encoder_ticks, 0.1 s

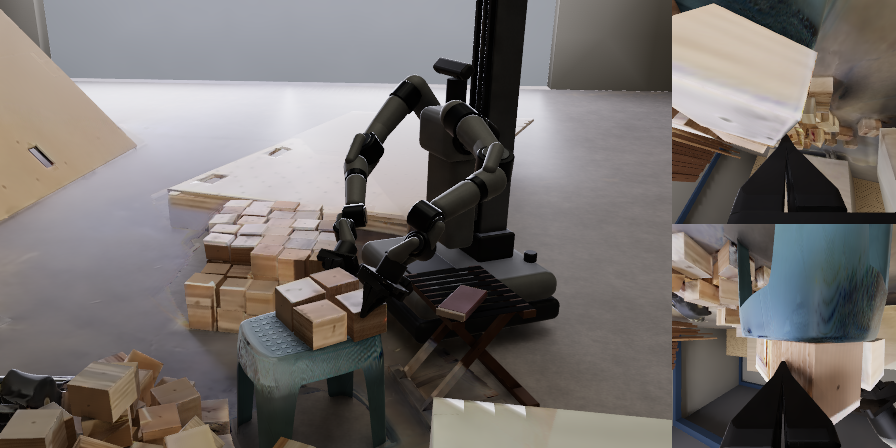R joints -51 -22 -84 -47 -112 -2 -22, 499 331 330, 64 63 -44, -71 71 -2, 0. L joints -36 70 -26 -68 -84 -47 -3, 484 550 362, 56 4 -83, -44 87 -25, 0. Camera 972 1779 1050, -31 -89 -34, -95 33 0
1465,1794,1094,1509,778,2021,1797,0,1643,2846,1755,1272,1089,1518,2013,0

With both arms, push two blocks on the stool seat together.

1471,1775,1097,1526,774,2014,1801,0,1646,2848,1745,1256,1105,1525,2001,0
